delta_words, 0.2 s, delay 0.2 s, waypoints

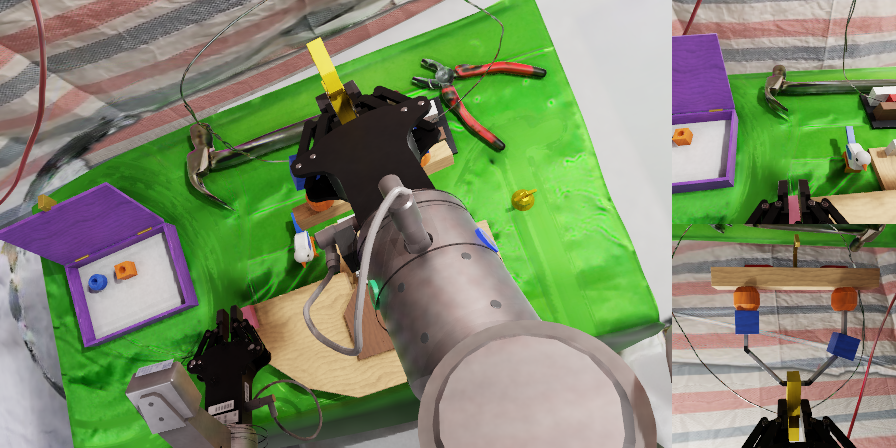R -76 352 137, -38 55 74, -91 -8 -41, 11. L -268 619 -9, -23 50 84, 96 0 27, 9. Camera 713, -22 96 15, 98 22 0

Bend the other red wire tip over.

R left 5 up 15 away 13 tipaway 17 ccw 3 tipleft 4 close 11 L right 2 cw 1 close 1
